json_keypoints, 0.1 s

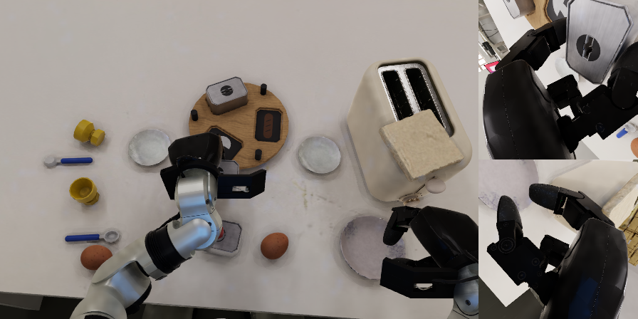R 195 -236 113, -5 26 -97, 99 16 0, 21, tips 5 71 130, 4 99 126, -40 44 61. L 327 47 59, 1 -21 -98, -100 -1 -1, 53, tips -5 -54 133, -7 -116 135, -41 -42 56. Camera 50 -8 677, 45 3 -89, 6 -100 0
{"right": {"points": [200.4, -266.6, 229.1, 174.7, -239.2, 113.3, 214.9, -232.6, 113.1], "thumb": [5.3, 71.2, 129.8], "index": [3.9, 99.3, 125.8], "middle": [-40.2, 44.5, 60.8]}, "left": {"points": [325.7, 72.6, 176.4, 291.0, 46.6, 58.7, 363.7, 47.7, 59.5], "thumb": [-5.5, -54.3, 132.6], "index": [-6.7, -116.2, 135.3], "middle": [-40.8, -41.8, 55.8]}}

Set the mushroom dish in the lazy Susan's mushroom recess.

{"right": {"points": [200.4, -266.8, 229.0, 171.8, -239.8, 113.2, 218.0, -232.3, 113.0], "thumb": [5.4, 71.9, 129.6]}, "left": {"points": [360.0, 71.6, 177.4, 341.4, 47.9, 60.5, 366.9, 43.1, 60.3], "thumb": [-5.5, -54.4, 132.6]}}
